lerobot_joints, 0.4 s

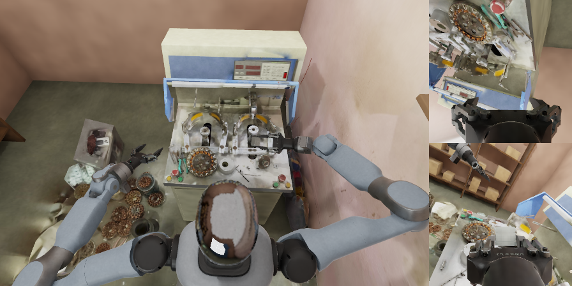R joints -108 -27 60 97 65 30 -37, 511 -146 263, 30 88 -37, 88 -10 47, 42. L joints 128 -20 -89 -119 88 -15 -12, 489 334 235, 85 -44 -30, 36 89 -28, 103. Camera -132 15 1193, 56 3 -83, 4 -100 -1
{"right_j1.pos": -108.1, "right_j2.pos": -26.6, "right_j3.pos": 59.8, "right_j4.pos": 97.4, "right_j5.pos": 65.1, "right_j6.pos": 29.9, "right_j7.pos": -36.7, "right_grip.pos": 41, "left_j1.pos": 127.9, "left_j2.pos": -19.6, "left_j3.pos": -89.4, "left_j4.pos": -119.2, "left_j5.pos": 88.4, "left_j6.pos": -14.7, "left_j7.pos": -11.6, "left_grip.pos": 100}

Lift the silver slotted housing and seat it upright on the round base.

{"right_j1.pos": -108.0, "right_j2.pos": -26.6, "right_j3.pos": 59.8, "right_j4.pos": 97.4, "right_j5.pos": 65.1, "right_j6.pos": 29.9, "right_j7.pos": -36.7, "right_grip.pos": 0, "left_j1.pos": 137.0, "left_j2.pos": 1.4, "left_j3.pos": -96.4, "left_j4.pos": -104.0, "left_j5.pos": 100.4, "left_j6.pos": -4.2, "left_j7.pos": -21.7, "left_grip.pos": 100}
